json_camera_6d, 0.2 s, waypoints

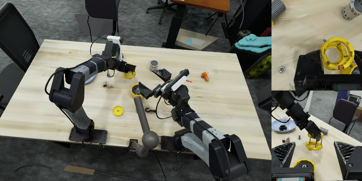R 62 -70 768, -67 -63 39, 73 -64 23, 92. L -50 -145 924, 48 -1 88, 85 28 -46, 72. Camera 846, 2 -50 -87
{"right": {"position": [0.062, -0.070, 0.768], "rotation": [-0.098, -0.439, -0.893, 0.735, -0.637, 0.233], "gripper": 0.092}, "left": {"position": [-0.050, -0.145, 0.924], "rotation": [0.238, -0.961, -0.144, 0.845, 0.278, -0.457], "gripper": 0.072}}

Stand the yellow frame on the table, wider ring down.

{"right": {"position": [0.062, -0.069, 0.769], "rotation": [-0.098, -0.440, -0.893, 0.735, -0.637, 0.233], "gripper": 0.093}, "left": {"position": [-0.069, -0.137, 0.947], "rotation": [0.352, -0.911, -0.214, 0.851, 0.407, -0.333], "gripper": 0.031}}
